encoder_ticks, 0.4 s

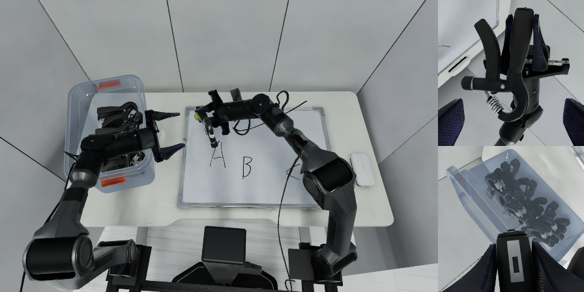R joints 33 117 -100 58 45 42, 408 82 247, 22 83 -51, -58 -31 -76, 28. L joints 6 74 -50 -80 61 -29, 309 143 312, 48 -83 -30, 69 14 71, 84. Camera -89 6 961, 47 2 -88, 3 -100 -1
2418,3378,910,2708,2558,2531,28,2121,2885,1484,1132,2745,1723,84

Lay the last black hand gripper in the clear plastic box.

2406,3331,961,2845,2568,2513,0,2121,2865,1477,1121,2745,1738,84
